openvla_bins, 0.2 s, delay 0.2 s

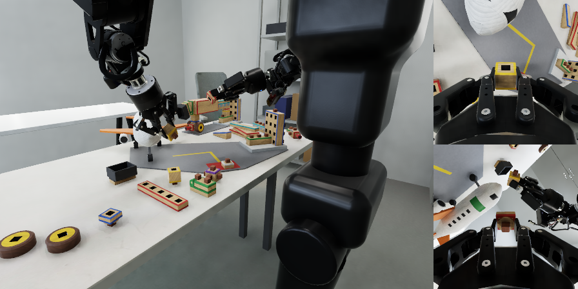R -6 -153 748, -92 36 -17, 7 -28 -96, 31. L -136 -39 677, 24 61 75, 60 -70 38, 32. Camera 296, 0 -96 -29

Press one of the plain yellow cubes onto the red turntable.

128 128 128 128 128 128 0 137 120 133 133 118 101 0
